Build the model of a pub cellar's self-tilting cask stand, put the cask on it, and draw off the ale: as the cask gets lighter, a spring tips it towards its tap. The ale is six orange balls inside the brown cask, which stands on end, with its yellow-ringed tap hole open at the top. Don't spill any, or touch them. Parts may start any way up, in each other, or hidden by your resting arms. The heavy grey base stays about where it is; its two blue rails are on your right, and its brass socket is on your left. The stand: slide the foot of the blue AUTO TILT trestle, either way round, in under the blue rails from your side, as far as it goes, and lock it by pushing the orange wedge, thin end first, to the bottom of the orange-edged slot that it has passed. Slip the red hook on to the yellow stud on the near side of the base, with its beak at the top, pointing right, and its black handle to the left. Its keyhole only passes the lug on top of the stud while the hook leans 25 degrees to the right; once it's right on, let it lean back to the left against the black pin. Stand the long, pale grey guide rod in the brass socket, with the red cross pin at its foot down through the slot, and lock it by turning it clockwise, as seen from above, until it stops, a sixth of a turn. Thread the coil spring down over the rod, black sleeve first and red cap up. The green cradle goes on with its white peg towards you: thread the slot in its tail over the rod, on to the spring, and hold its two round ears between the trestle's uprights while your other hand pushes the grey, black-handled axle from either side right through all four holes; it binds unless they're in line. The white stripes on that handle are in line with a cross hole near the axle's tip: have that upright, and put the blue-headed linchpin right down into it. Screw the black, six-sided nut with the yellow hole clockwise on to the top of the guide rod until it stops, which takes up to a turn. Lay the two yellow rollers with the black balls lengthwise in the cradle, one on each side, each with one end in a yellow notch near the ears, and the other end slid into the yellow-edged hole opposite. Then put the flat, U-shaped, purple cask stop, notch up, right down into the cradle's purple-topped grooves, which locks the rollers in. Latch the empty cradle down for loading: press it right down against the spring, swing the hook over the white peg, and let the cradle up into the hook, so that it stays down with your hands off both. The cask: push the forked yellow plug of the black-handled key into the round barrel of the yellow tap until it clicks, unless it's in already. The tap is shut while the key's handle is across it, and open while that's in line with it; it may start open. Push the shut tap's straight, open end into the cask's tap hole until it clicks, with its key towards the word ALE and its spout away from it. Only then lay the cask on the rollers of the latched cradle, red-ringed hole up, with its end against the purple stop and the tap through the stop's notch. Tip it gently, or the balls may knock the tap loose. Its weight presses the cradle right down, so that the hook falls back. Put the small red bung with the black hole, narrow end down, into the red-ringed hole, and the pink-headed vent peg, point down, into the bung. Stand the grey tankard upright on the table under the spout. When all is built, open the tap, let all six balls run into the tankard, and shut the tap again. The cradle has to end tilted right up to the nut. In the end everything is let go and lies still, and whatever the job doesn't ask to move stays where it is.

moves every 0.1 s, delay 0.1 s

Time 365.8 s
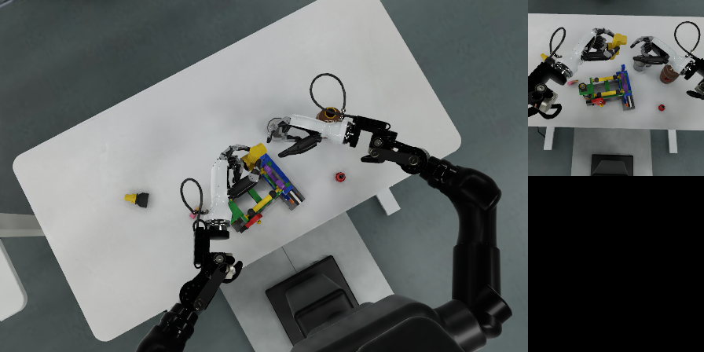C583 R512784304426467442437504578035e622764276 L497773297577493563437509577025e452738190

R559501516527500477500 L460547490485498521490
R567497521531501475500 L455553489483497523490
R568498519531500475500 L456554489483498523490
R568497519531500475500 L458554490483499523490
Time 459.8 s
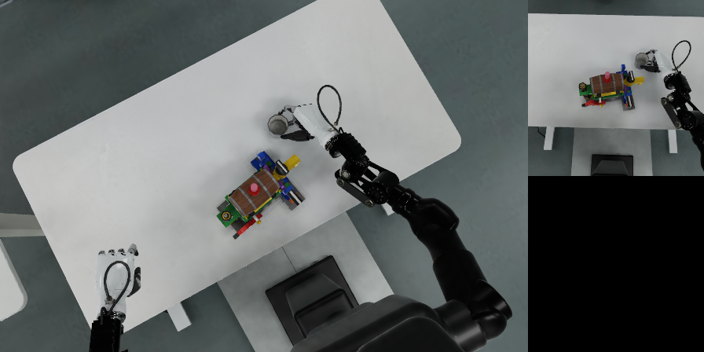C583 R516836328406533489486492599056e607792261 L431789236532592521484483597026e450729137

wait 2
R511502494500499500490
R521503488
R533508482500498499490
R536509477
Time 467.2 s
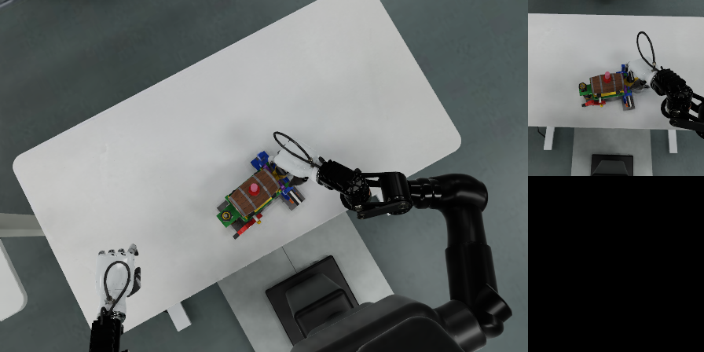C583 R515812289452575455433502574060e613764277 L431789236532592521484483597026e450729137

R508479529507508501500e501450507
R498478517505502503500
R500498502
R501501500
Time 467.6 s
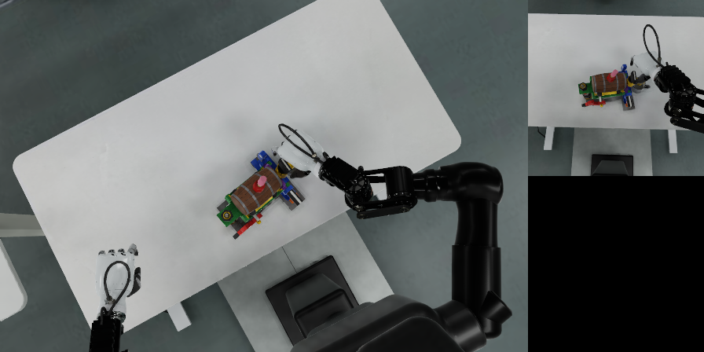C583 R517806296448577463438496578060e612748281 L431789236532592521484483597026e450729137

hold
hold
hold
hold
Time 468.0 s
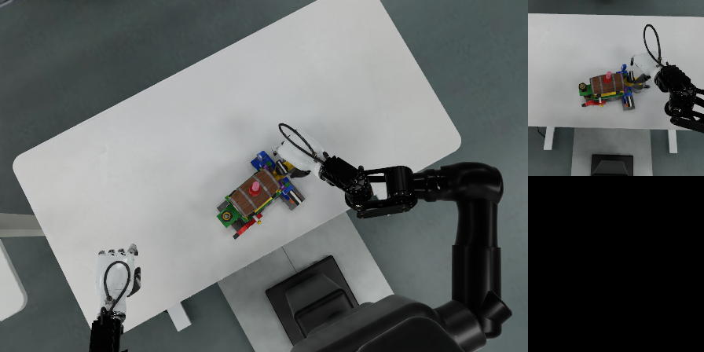C583 R517806297448577463438497579060e612747281 L431789236532592521484483597026e450729137

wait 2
Re496485500
Re492471500
R495490503503500502500e489465498
R497493503e486463496
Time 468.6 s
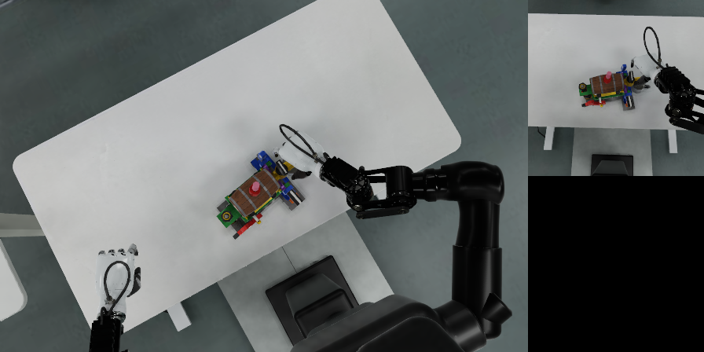C583 R518808296449577462438498579060e610741280 L431789236532592521484483597026e450729137

R496492501e483461493
R495490504e481459490
R498492505e478458488
R500493507e476459485
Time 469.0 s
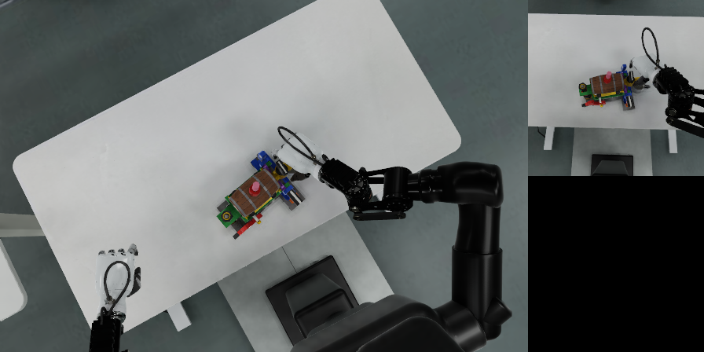C583 R517808295449577461437498578060e605731279 L431789236532592521484483597026e450729137

R501494509e474460482
R502495510e478469484
R503494510502502501500
R505497510
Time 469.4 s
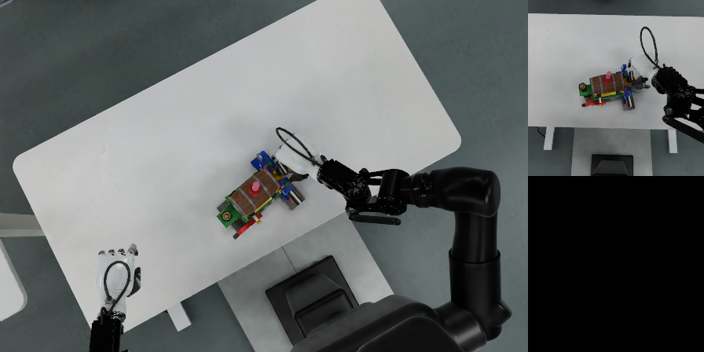C583 R516807294449577461437497577060e599722275 L431789236532592521484483597026e450729137

R506500508
R504501505
R504502504
R503501502
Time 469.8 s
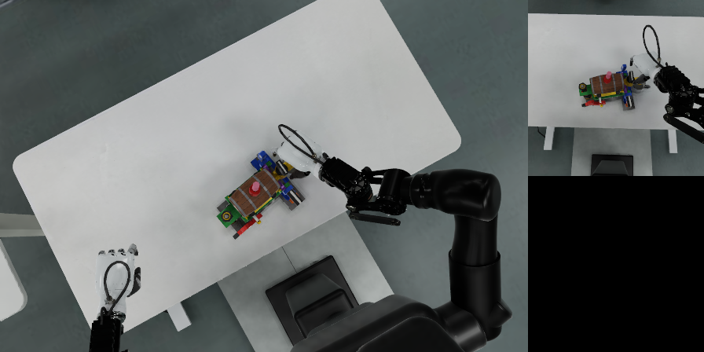C583 R517806296448577462438496578060e598719274 L431789236532592521484483597027e450729137

R502501502
R501501501
hold
hold
